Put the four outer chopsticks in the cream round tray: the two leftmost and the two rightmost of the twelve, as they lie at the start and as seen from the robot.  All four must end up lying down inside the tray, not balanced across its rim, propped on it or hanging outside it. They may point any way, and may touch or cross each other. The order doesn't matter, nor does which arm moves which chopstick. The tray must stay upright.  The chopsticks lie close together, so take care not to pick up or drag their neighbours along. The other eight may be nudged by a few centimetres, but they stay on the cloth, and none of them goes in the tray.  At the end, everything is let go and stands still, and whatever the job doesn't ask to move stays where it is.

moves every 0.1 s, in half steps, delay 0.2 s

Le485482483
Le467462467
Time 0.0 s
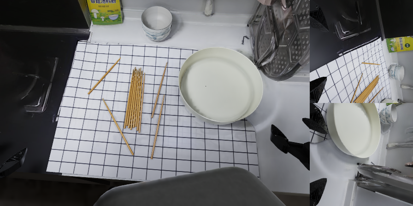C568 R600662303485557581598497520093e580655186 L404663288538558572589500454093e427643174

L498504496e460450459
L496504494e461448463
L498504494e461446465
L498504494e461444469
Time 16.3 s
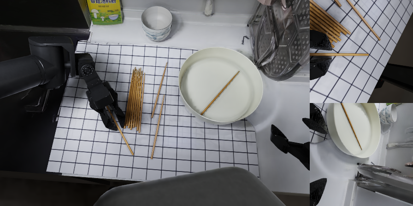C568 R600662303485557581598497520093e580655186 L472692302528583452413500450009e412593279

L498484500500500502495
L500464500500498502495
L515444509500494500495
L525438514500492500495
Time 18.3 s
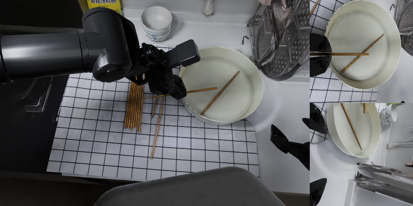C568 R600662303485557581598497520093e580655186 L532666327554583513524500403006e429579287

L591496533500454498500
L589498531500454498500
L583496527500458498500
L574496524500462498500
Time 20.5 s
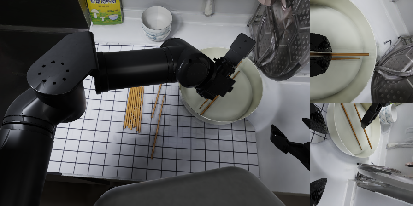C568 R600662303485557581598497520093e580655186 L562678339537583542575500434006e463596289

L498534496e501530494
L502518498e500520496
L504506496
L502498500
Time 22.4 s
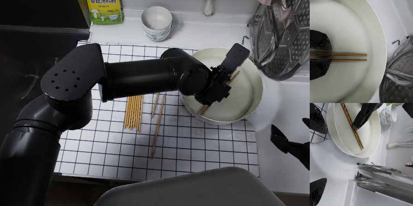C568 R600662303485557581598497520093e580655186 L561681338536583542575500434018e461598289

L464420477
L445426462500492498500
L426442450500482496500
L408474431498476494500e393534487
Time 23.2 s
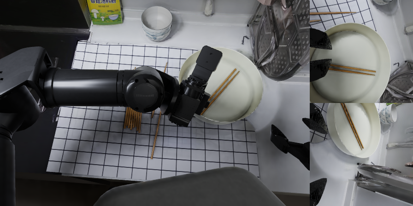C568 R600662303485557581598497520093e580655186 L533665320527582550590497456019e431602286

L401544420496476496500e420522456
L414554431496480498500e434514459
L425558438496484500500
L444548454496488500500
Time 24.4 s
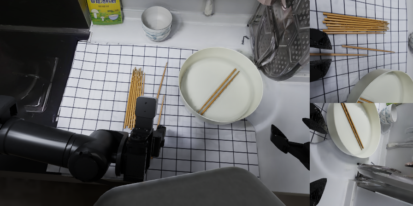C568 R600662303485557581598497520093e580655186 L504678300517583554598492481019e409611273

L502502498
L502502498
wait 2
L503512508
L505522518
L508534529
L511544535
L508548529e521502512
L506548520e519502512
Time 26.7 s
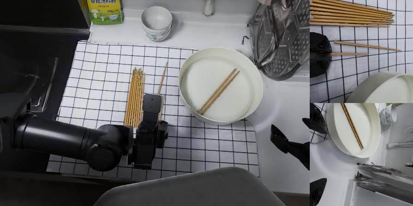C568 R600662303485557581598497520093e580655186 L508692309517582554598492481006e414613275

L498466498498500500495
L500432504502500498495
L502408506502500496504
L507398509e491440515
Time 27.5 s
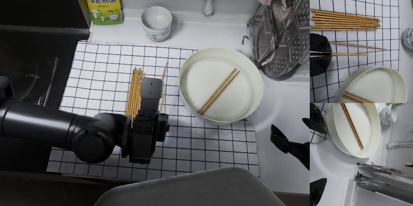C568 R600662303485557581598497520093e580655186 L510668309519583552597491479006e415600280

L595486562506526503500e578456542
L604494568504528504500e592456543
L604498572504530506500
L604498574504530506500
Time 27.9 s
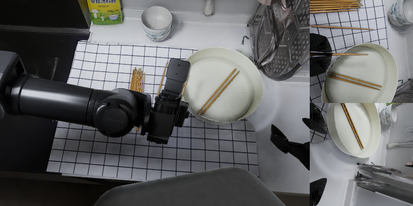C568 R600662303485557581598497520093e580655186 L528665319528583549592493460006e428592286

L606498571504528506500
L596498566504524506500
L587500559504522506500
L564500547504518504500
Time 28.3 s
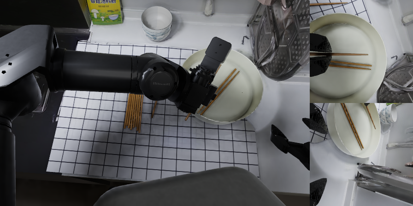C568 R600662303485557581598497520093e580655186 L550666332535583543581497442006e447586290

L549498536504514504500
L524500520502506502500
L507498509e510508499
hold
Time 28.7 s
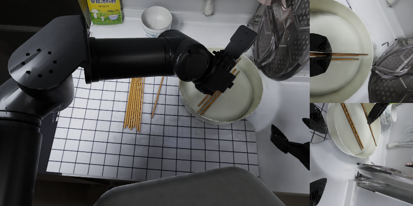C568 R600662303485557581598497520093e580655186 L561666339538583542574500433006e461584290

hold
hold
hold
hold
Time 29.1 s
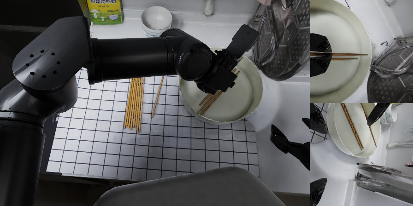C568 R600662303485557581598497520093e580655186 L560666339538583542575499433006e461585290

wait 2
L498514500
L498528502
L496548502
L494562504
L496566500
L496560500e508546495
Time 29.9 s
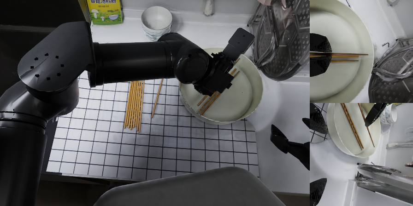C568 R600662303485557581598497520093e580655186 L560675341538583542575500434006e462590290

L498546500e506542496
L502534496
L502514498
L504504498
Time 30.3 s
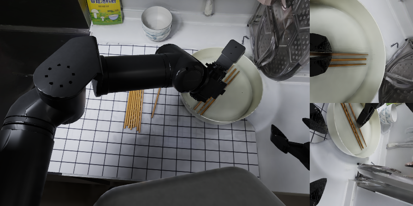C568 R600662303485557581598497520093e580655186 L559683341537583542575500434006e462596289

L504500498
L504500498
L504500498
L504500498
L504500498
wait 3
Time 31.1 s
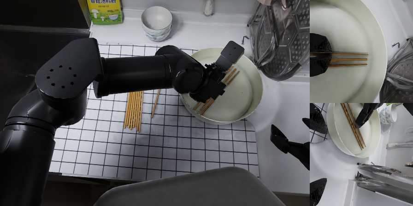C568 R600662303485557581598497520093e580655186 L559683341537583542575500434006e462596289

hold
hold
L500500500500500502518
L500498500500500502518
L492480497500500500514
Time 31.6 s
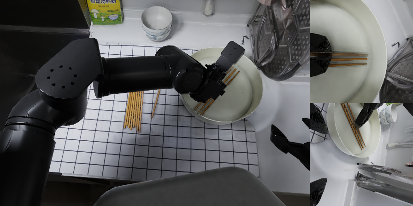C568 R600662303485557581598497520093e580655186 L559684341537583542575500434008e462596289

L482462498500498500506
L465432495
L453412490
L422422482504490498500e400488502
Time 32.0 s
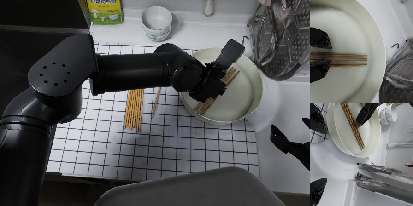C568 R600662303485557581598497520093e580655186 L556677339536583541575500434022e456594290

L400444476506480496500e379510492
L382476462503476494500
L372490458506474496500
L370506457508468495500
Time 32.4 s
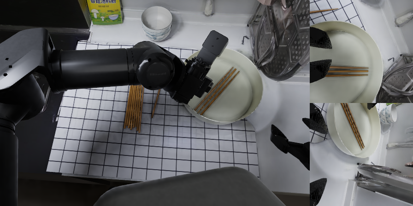C568 R600662303485557581598497520093e580655186 L536665335532581549583501444023e436593288

L374514456507466493500
L398542460506470496500
L419566469504474498500
L450568474502482498500
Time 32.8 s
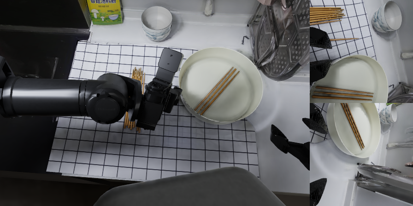C568 R600662303485557581598497520093e580655186 L512667329522576562594501465023e416600280

L468556483500486500500
L485530489500492500500
L496512494
hold
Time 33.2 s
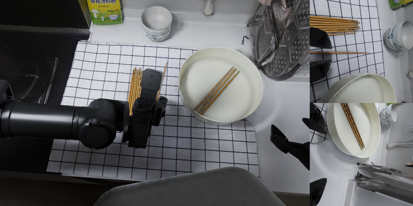C568 R600662303485557581598497520093e580655186 L505678326517575564597500475023e412607276

hold
hold
L501508516
L504518530
L508528548
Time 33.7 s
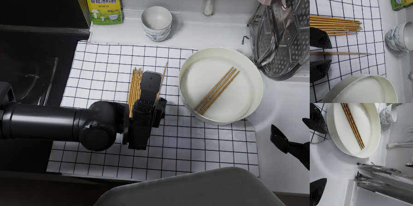C568 R600662303485557581598497520093e580655186 L505679327517574565597500475023e413608276

L511536555
L508544549
L505550538
L501542518
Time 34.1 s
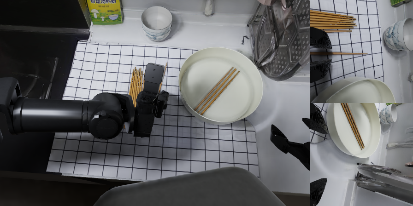C568 R600662303485557581598497520093e580655186 L507686338517574565597500475023e417609278

L498532504
L500518500
L500508500
hold
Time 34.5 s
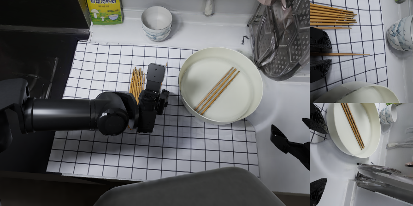C568 R600662303485557581598497520093e580655186 L507692339516575565597500476023e419611279

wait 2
L500502500500498500494
L500504500500498500494
L500504498500500500489
L498502498500500500490
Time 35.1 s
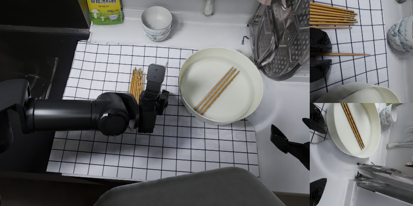C568 R600662303485557581598497520093e580655186 L508692340516574565597500476018e420612279

L498502498500500500491
L498504498498500500493
L500482498498500500495
L502460498500502500495
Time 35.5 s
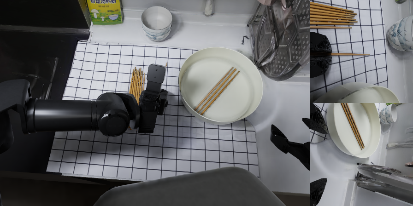C568 R600662303485557581598497520093e580655186 L508692340516574565597500476007e419611279

L506420501502502500495
L506394503502502500495
L523386508502504498504
L531396507
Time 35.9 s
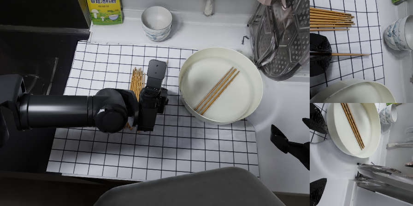C568 R600662303485557581598497520093e580655186 L508680338516575564597500475006e419606280

L563428505504516498500
L591458503504530498500
L612486501500536500500
L629494503500538500500
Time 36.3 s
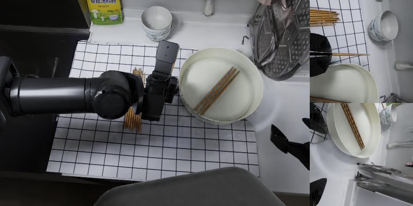C568 R600662303485557581598497520093e580655186 L520666338525575562593499464006e424599284

L627498502502536500500
L614500501502534502500
L588502501500526502500
L567498505502518502500
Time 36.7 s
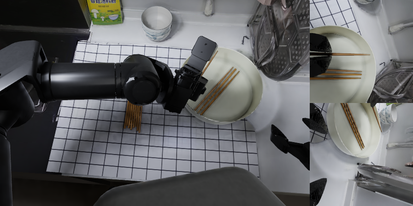C568 R600662303485557581598497520093e580655186 L548665338542574552579499438006e439595289

L530500504502508502500
L508500501
hold
hold
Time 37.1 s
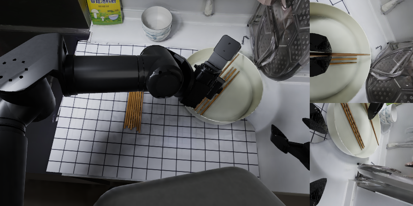C568 R600662303485557581598497520093e580655186 L555665338544574550575500434006e446594290

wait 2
L498514502
L498528502
L498550500
L498562500
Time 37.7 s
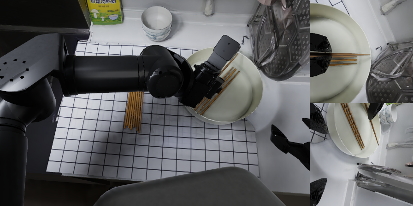C568 R600662303485557581598497520093e580655186 L554667339544574551575500434006e447595290

L498564500
L498560500
L500546500
L498536498
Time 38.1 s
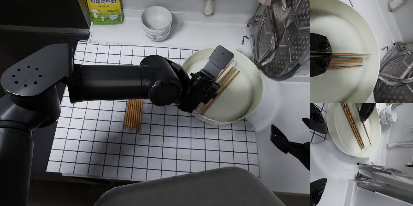C568 R600662303485557581598497520093e580655186 L554679340544574551575500434006e448600289

L500516500
L500506498
hold
hold
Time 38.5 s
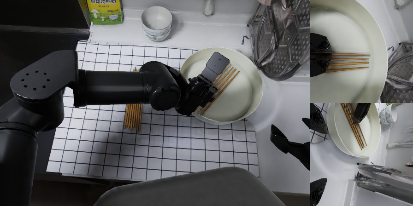C568 R600662303485557581598497520093e580655186 L554683340544575550575500434006e449603289

L502498500500500498525
L502496500500500498525
L496480494500500500519
L489464489500500500507
